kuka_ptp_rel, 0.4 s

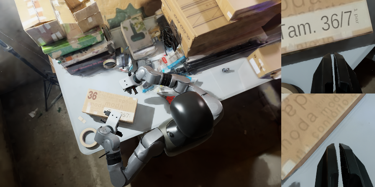R joints -80 1 43 34 5 45 57, 293 152 127, -1 65 -76, 99 10 7, 4. L joints 36 64 51 -40 -23 52 -74, 150 249 132, 29 -38 -88, -75 -66 4, 2. Camera 4 187 1072, 25 -10 -96, -39 -92 0

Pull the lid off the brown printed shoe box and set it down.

R: PTP_REL {A1 1.15, A2 2.23, A3 1.52, A4 6.80, A5 -1.07, A6 -6.15, A7 0.19}
R: GRIP(3.2)
L: PTP_REL {A1 -0.16, A2 -2.70, A3 -7.17, A4 1.01, A5 2.15, A6 -4.79, A7 4.58}
L: GRIP(2.9)
